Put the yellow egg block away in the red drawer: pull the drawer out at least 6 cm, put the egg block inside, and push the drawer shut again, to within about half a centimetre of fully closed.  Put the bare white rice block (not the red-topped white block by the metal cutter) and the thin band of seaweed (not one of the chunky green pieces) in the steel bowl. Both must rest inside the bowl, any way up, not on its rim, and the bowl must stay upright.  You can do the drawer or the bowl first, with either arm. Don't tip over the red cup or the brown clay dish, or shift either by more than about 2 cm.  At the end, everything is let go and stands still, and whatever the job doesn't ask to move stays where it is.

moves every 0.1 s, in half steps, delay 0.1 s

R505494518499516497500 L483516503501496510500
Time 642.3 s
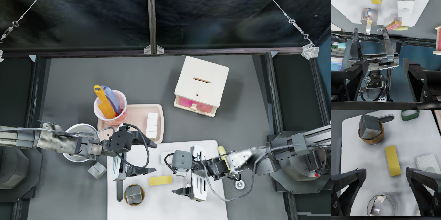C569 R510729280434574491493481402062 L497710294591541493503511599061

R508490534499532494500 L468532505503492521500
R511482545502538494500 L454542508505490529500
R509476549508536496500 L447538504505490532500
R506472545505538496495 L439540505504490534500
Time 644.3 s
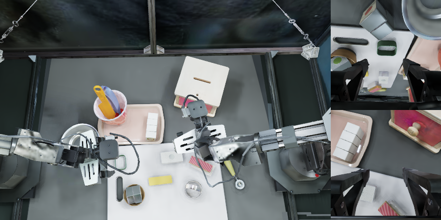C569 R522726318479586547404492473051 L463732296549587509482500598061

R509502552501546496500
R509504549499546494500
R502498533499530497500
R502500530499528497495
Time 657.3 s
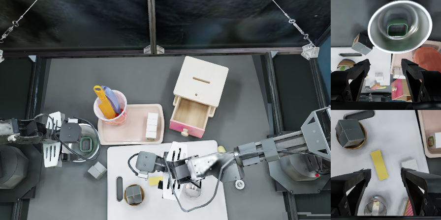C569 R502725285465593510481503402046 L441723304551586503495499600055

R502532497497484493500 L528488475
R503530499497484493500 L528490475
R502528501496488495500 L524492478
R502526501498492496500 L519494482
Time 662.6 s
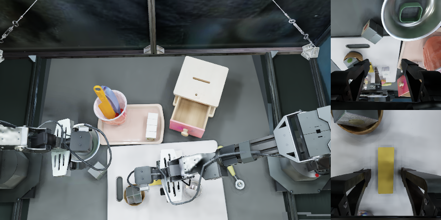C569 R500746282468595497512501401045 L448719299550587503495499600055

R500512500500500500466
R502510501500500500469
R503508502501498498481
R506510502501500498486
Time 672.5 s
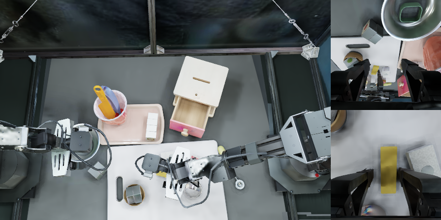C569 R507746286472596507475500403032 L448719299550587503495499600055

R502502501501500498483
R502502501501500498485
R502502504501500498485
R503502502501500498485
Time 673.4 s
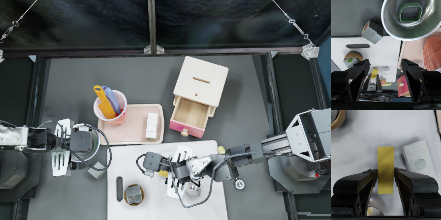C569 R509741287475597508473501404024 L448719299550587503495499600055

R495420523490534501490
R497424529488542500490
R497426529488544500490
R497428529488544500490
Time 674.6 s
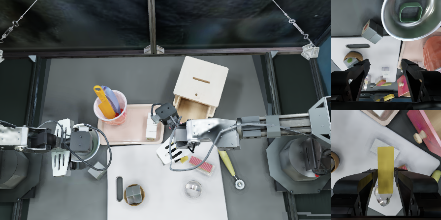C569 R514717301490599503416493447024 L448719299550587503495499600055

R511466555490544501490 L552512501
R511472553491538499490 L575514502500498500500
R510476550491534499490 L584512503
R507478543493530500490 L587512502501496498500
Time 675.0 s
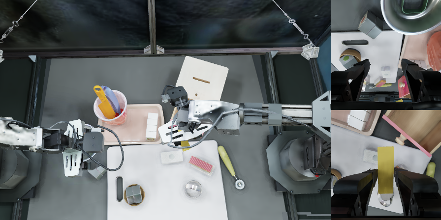C569 R517714309494600499405494470024 L456722299548587503495499600055

R507480540493528500490 L587512502
R506482542494528501490 L587510502501498496500
R507484543494530501490 L587510502499498497500
R503484531496520502490 L558504502
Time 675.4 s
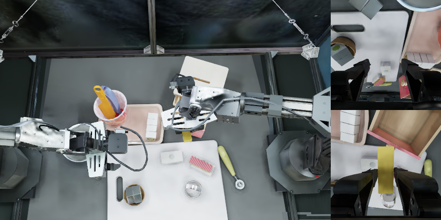C569 R519714315496600496401495487024 L471725299548588504493499600055

R503484531494520501490 L558504502501498498500
R506484535494522501490 L569506505502496497500
R507486543493528500490 L583508502
R504488534496520499490 L558500500
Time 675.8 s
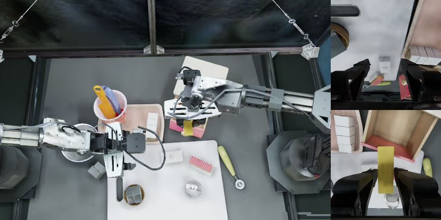C569 R521713320496600493400496500024 L482728300548588505491499600055

R503490531496520499490 L557500501499498497500
R503494531496520499490 L563500503
R504496534496520499490 L565500502
R504496534496520499490 L554498502
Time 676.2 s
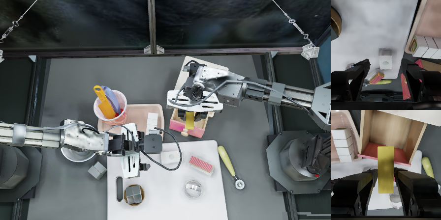C569 R522713324497600491401498512024 L492731300548588505491499600055

R501496524497514501490 L538494501
R500498519497512501490 L532492499501498496500
R499500516498512499490 L529492500
R501502517498514499490 L527490499
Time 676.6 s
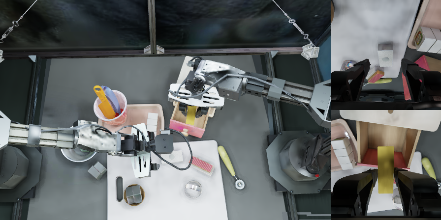C569 R523714327497599489402499521024 L499733300548588506490499599055

R501502517497512501490 L526488500
R499500516497512501490 L523486501
R500502514496512499490 L522486503
R501504513497510498490 L521488502499498497500
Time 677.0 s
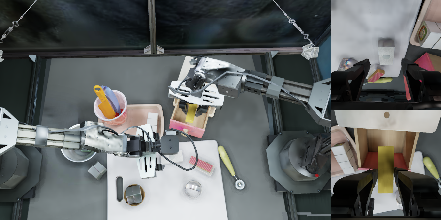C569 R524715329497599488404500527024 L502733300548588506490499599055

R501502513498510499490 L519488500
R500498512500506500490 L514484500
R499498509 L509484501
R499498509 L507482500
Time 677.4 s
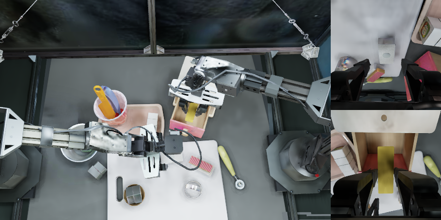C569 R524715330497599487405501531024 L504734300547588506489499599055

R499496509 L504482501
R499496509 L504482501
R499496509 L504482501
R499496509 L504482501
R499496509 L504482501
R498494506 L504482501
R498496503 L504482501
L504482501
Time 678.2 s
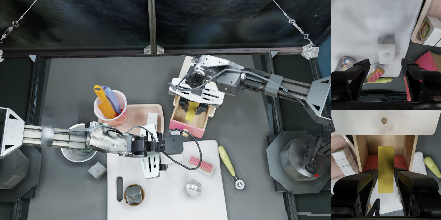C569 R524715330497599487405501532024 L504734300547588506489499599055

L504482501
L504484501
L503486499
L503488499
L500494500
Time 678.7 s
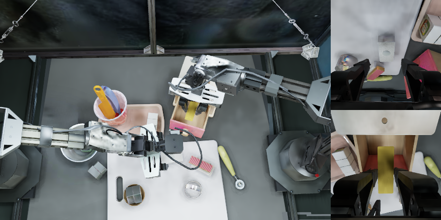C569 R524715331497599487405501532024 L505733301548587506489499599055

L500496500
L500496500
hold
R497516501 L509526501
R497532501 L517554504
R498532499 L517560504
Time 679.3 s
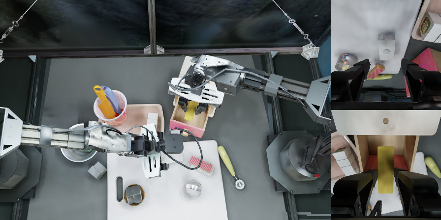C569 R523717331496599487405500532024 L506734301550586506489499599055

R509550508 L512558503
R516568520 L513558502
R518566524 L511552502
R516570513509502494490 L507544504
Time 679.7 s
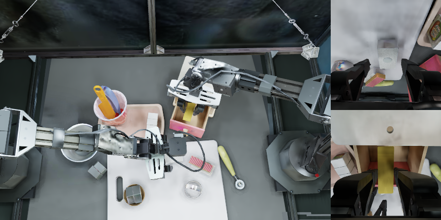C569 R523724333496599488405500532024 L509741300550587506489499599055

R510578499520500492490 L505538503
R506572492520498492490 L503534502
R505564489524496489490 L501526503
R508560496528498487490 L499522502
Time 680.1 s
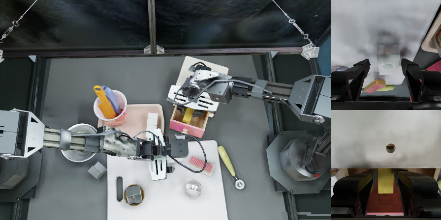C569 R524735335499600498406500533024 L510745300550586506490499599055

R508544496520498492514 L498520503501498503464
R509524494509496494509 L498516503501498503464
R511512495502498497506 L498516503501500503476
R511508495 L496516502501500503485
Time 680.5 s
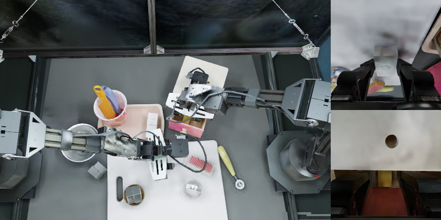C569 R523740335502600508405500532033 L510746301550586506489499599036

R511508495 L496516502499500502485
R511508495 L496516502499500502485
R510488492 L496492499
R508466491 L492468502
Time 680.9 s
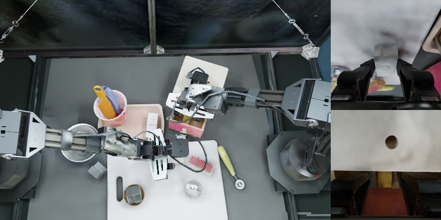C569 R523741335502600508405500532033 L510746301550586506489500599036

R507434490 L484430502
R499408490 L479400503
R494394487 L476404503
R494392487 L473418504
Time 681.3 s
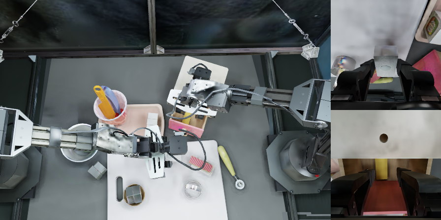C569 R525731334505600508406502533033 L508735301549587506489500599036

R496418488 L483454503
R497446491 L489482505
R498466492 L495500504
R497472493 L497502505
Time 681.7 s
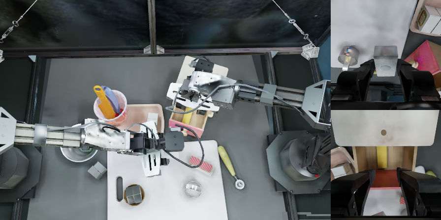C569 R524719333505600508406502534033 L506726301550587506489500599036

R497472493 L497502505
R497472493 L497502505
R497476493 L497502505
R497482493 L497502505
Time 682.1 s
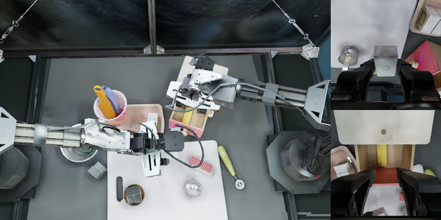C569 R524716333505600507406502534033 L505726301550587506489500599036

R499488494 L497502505
R499490494 L497502505
R496490495 L497502505
R496490495 L497502505
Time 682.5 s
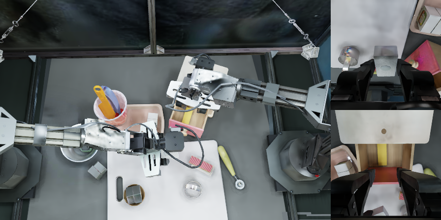C569 R524716333505600508406502534033 L505726301550587506489500599036

R499490494 L497502505
R499492494 L496502502
R499490494
R499490494
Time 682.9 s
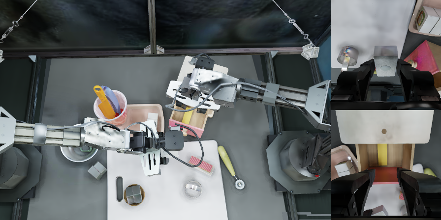C569 R524715333505600508406502534033 L505726301549587506489500599036

R499490494
R499490494
R499490494
R499494494
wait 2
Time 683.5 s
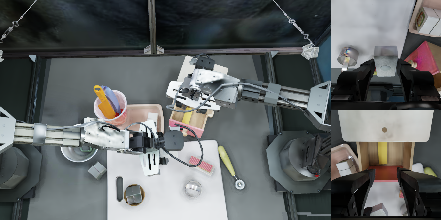C569 R524714332504600508406501533033 L505727301549587506489499599036

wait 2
L474502500
L445502500
R495502485507500497491 L426500499500502500490
R490504467511500495491 L421500500
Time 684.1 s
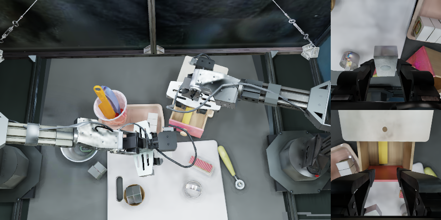C569 R524714332504600509406501533031 L499727301549587506489500599036

R485506454513500494494 L415502502
R490504467509500497500 L444504501
R488508461513500494485 L446506502500502500490
R484512448517502492485 L435506500
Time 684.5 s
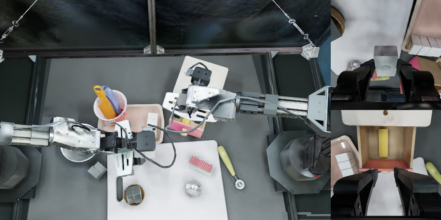C569 R521714326505599516405500532021 L486726301549587505490499600036

R475516429521500490492 L420506502
R480514446516498494500 L444508501
R485528461513500494491 L443508503499502502490
R487544470513502494491 L432510505
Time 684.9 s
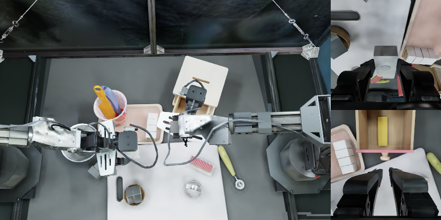C569 R518715315508596526405500532005 L475726300550586505491499600036

R484556463514502493500 L419510507
R489544469511500495500 L442512505
R493554488505500496500 L442512508
R499568504 L432514508501502503490
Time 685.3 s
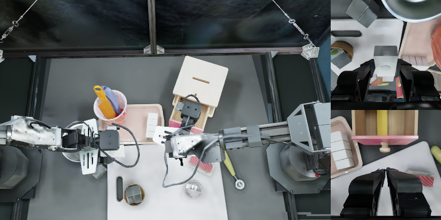C569 R516722309510594532405499532000 L464726301550586504492499600036

R503586509 L417514513
R508564510 L441514509
R516544527 L442514512
R522532546 L432516515498502506490
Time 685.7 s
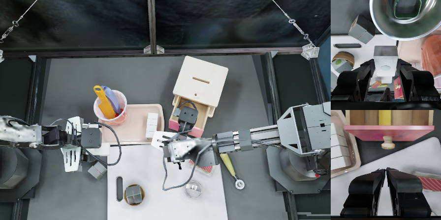C569 R515731309509594532405499532000 L453725303551586505494498600036

R526530558 L418516523497502505490
R521522545 L441516516497498505490
R523514549 L444522516496496507490
R526508558 L437530516496502507490
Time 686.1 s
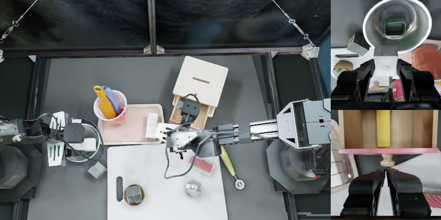C569 R518735316511594532406499533000 L441726307551586505495497600036

R529506562 L438528521496500507490
R531504573 L458546516494496506490
R534502580 L478564507494496506490
R528502564 L492558502494498506490
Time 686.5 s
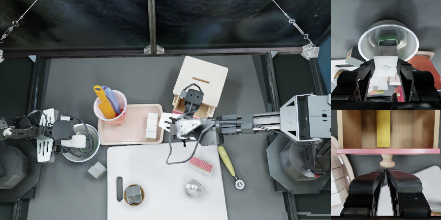C569 R521735326511594532405500532000 L433730310551586505497496600036

R526504555 L499560502494496506490
R525504550 L503570499494496506490
R522504546 L500558500494496506490
R524504547 L497540498494496506490
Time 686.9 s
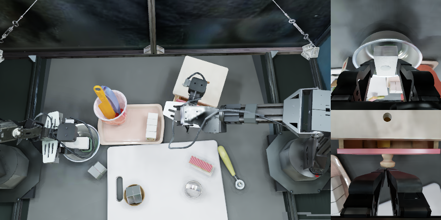C569 R524735335511594532405500532000 L434739311551586505497496600036

R518502531 L494526494494498506514
R513502516 L493520493494498506510
R509502508 L492518494494498506507
R510504507 L490516493496500507500
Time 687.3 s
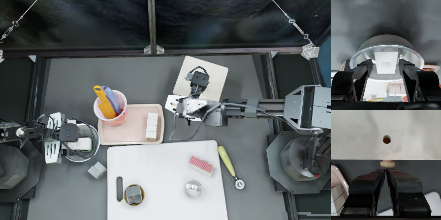C569 R525735338511594532406500533000 L434741311552586505496497600045

R510504507 L492516494496500507500
R510504507 L492516494496500507500
R503494488 L492516494496498507500
R497484469 L492516494496498507500
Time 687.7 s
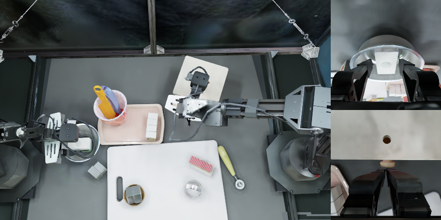C569 R525735338511594532406500533000 L434741311551586505496497600045

R489454455501500498514 L487490491496498507500
R480428446500500500514 L483464489494500506500
R481404456501500503531 L487430477497504505500
R487394470501502503522 L493408471498502506500
